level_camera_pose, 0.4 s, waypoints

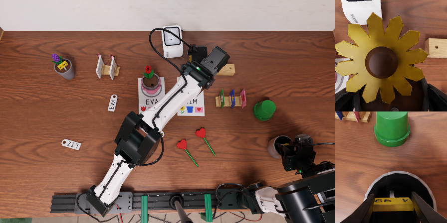R 466 849 162, -16 64 75, 98 -1 21, 37. L 123 771 429, -1 82 58, 100 -1 3, 72. Camera 926, 3 94 33, 100 -3 0
R616712290484564575598499521037 L531693357499582558600499503072

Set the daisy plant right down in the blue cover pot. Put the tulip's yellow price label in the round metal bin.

R616712291484562577598500521000 L531694357499582557600500502030
